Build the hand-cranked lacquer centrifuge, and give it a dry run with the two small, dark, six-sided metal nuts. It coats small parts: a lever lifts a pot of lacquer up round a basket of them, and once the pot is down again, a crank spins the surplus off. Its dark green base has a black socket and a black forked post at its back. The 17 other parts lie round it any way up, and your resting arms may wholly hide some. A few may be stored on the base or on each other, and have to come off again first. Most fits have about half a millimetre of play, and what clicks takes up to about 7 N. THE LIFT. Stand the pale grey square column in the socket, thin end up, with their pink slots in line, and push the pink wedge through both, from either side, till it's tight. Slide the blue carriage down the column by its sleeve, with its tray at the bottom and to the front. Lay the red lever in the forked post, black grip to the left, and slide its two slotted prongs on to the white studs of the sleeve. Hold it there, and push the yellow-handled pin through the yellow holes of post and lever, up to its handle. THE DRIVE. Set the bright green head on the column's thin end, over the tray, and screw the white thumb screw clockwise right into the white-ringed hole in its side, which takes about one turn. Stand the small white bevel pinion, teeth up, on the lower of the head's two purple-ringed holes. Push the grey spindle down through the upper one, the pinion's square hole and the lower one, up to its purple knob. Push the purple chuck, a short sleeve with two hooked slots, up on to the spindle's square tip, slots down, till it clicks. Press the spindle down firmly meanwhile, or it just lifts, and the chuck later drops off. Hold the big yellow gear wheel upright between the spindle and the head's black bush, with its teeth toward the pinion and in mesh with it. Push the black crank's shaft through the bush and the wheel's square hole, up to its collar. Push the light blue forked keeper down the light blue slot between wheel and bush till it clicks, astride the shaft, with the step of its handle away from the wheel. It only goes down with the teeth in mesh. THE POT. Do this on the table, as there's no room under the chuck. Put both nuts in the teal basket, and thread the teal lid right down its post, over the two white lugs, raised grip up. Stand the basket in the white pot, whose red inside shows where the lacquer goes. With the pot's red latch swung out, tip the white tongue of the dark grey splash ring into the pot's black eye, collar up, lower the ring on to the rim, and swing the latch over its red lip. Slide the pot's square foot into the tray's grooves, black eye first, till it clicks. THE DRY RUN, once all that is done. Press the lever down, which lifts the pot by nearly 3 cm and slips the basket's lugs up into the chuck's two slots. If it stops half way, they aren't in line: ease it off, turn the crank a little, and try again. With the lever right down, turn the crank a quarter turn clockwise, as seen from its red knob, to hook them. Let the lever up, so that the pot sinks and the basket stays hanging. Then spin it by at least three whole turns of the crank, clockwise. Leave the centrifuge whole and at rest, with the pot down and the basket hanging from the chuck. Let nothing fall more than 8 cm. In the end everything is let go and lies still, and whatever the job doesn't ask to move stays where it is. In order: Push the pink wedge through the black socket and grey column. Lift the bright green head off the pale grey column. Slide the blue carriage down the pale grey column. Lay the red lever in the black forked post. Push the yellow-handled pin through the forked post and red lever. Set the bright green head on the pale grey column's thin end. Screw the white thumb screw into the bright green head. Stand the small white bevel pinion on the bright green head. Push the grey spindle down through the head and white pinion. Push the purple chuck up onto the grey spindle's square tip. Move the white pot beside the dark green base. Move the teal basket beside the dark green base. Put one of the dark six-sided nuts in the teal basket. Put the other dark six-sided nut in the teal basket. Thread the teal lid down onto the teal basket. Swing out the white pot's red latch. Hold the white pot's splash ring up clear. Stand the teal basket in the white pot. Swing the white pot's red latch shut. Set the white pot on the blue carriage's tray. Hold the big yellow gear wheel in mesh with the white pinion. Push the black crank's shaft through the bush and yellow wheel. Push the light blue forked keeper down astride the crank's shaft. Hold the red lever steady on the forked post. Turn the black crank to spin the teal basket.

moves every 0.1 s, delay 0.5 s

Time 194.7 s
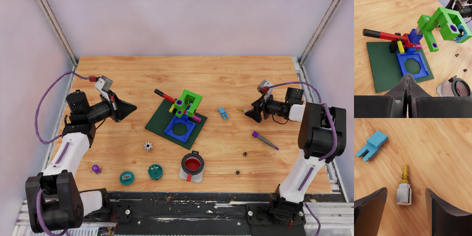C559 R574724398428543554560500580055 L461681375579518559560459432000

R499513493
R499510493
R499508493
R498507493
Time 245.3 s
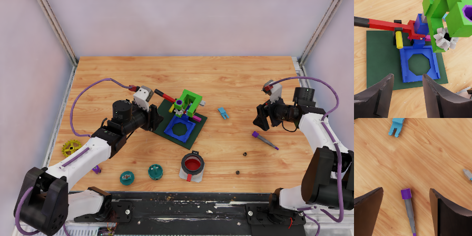C559 R581709372454573550574500568067 L475693375565536567576473441041

R498522484495496500500 L487472495506510491500
R497515487496497500500 L489477496505508493500
R497510490497498500500 L496481497504507496500
R497509490497498501500 L500484498504506497500
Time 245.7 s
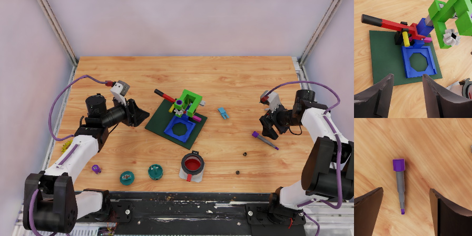C559 R586716368458582539565497576067 L465688375573527563568461438041

R496509489496498501500 L502487499504505498500
R496509488496498501500 L502489499503504499500
R496508489496499501500 L501491499503504499500
R496506491497499501500 L501491499502503499500
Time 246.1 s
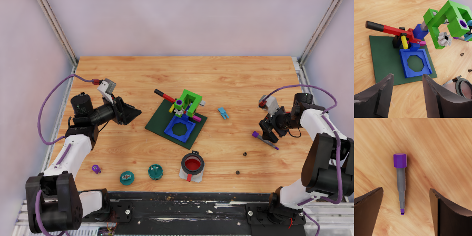C559 R586719367458583538564497577067 L460684374576521561564458436041

R497503494 L500492500502503499500
R498501497 L500494500
R498500498 L500497500
R499500498
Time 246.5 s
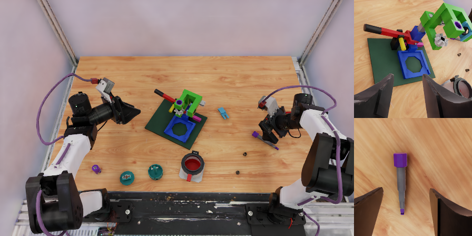C559 R586720366458583536563498577067 L461683374578520560562458434041

hold
hold
hold
hold
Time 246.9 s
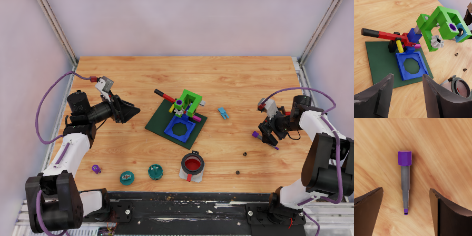C559 R585721364457584535563500578067 L461681374579518558560459431041

hold
R498505501501499500482
R496510501502499500482
R496515502503499499487
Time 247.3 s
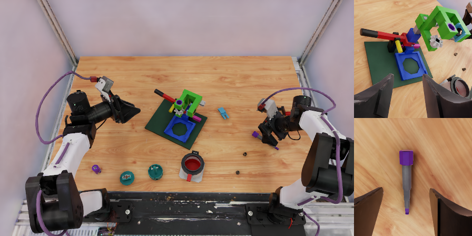C559 R585721364457584534563500578067 L461681374580518558559459431041

R498515505504499498500
R499509509505499498500
R500507510505500498500
R502507510504500499500
R501508508503500499500
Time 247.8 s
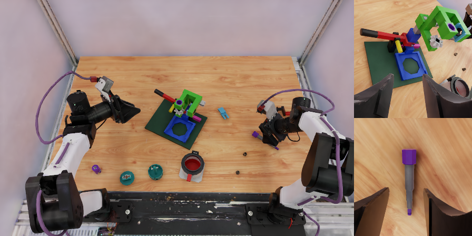C559 R585724362457584533563501578049 L461681374580518558559459431041

R501509508
R501509507503500499500
R501509507503500499500
R501506508503500499500
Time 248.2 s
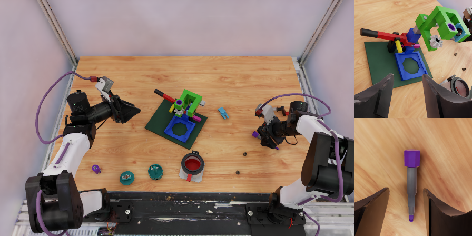C559 R584727362457584534562500578049 L461681374580518558559459431041

R501503508503500499500
R501500508503500499500
R501499507503500499500
R501500506
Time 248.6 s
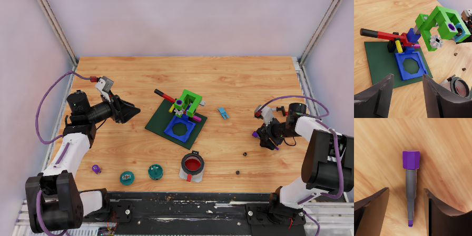C559 R584731362457584534562500578049 L461681374580518558559459431041

R501500505
R500500504
R500500503
hold
